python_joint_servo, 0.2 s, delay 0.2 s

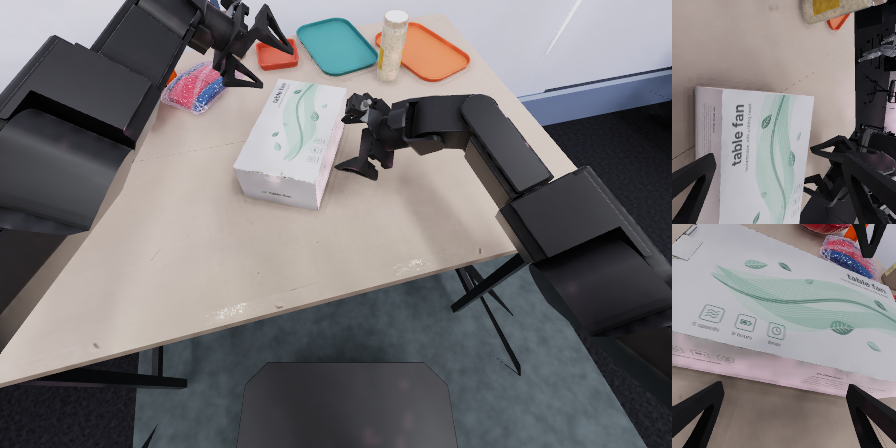R joints -38 13 31 -71 -8 57 22, 629 11 77, 30 78 -54, 94 -14 33, 93. L joints 61 -17 -34 41 82 3 -79, 754 148 150, 14 -71 -69, -8 -70 71, 99. Torso joints 80. Base. Camera 216 24 491, 50 1 -87, 0 -100 -1
right.servo_j([-0.665, 0.227, 0.542, -1.235, -0.132, 1.001, 0.387])
right.gripper.move(0.093)
left.servo_j([1.062, -0.295, -0.585, 0.708, 1.432, 0.060, -1.387])
left.gripper.move(0.099)
torso.move(0.080)
base.move(0.000, 0.000, 0.000)

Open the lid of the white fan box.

right.servo_j([-0.755, 0.232, 0.576, -1.165, -0.062, 1.020, 0.316])
left.servo_j([0.916, -0.456, -0.609, 1.109, 1.484, 0.280, -1.381])
base.move(0.000, 0.000, 0.002)
